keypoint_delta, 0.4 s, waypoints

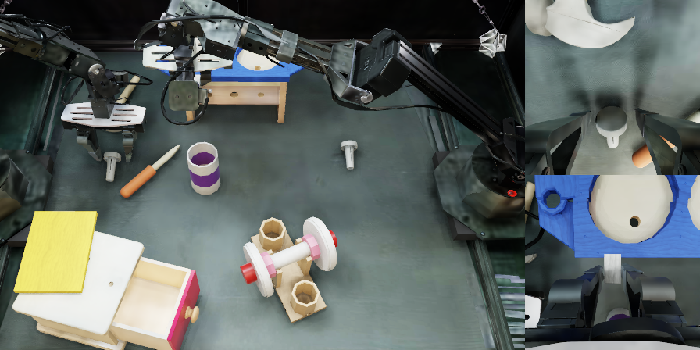R -114 710 676, 0 97 24, 100 0 2, 18. L -284 840 595, -1 99 -13, 100 0 -3, 49. Camera 857, 2 84 55, 100 -2 0

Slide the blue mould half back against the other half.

R501499503520500500485500499 L500500500504500500495500500
